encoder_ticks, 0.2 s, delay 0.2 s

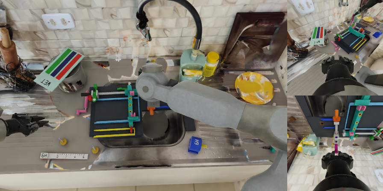R joints -137 -60 100 95 -36 14 -60, 664 -107 193, 70 0 -72, 0 100 -1, 18. L joints -110 -30 163 -114 -94 26 22, 468 305 159, 48 -38 -79, -64 -77 -1, 22. Camera 126 -62 952, 48 -2 -88, -4 -100 0
486,1369,3186,3134,1640,2208,1360,18,793,1708,3904,755,984,2345,2296,22

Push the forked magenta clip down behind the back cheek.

480,1371,3182,3141,1634,2198,1361,0,793,1708,3904,755,984,2345,2296,21
